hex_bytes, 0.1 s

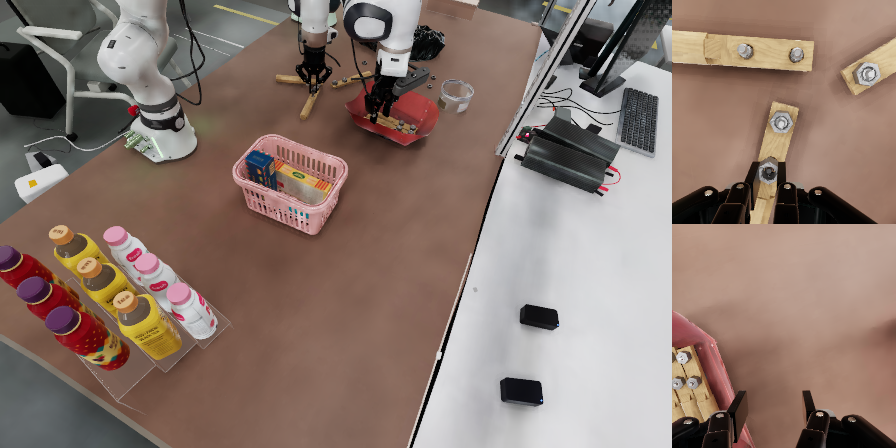R 174 673 906, -1 100 0, -74 -1 -67, 50. L -36 802 1226, -1 100 -1, 100 1 1, 19. Camera 852, 5 80 59, 100 -6 0

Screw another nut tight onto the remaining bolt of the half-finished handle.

80080080080080080071C8037FE8147F6805802FFF
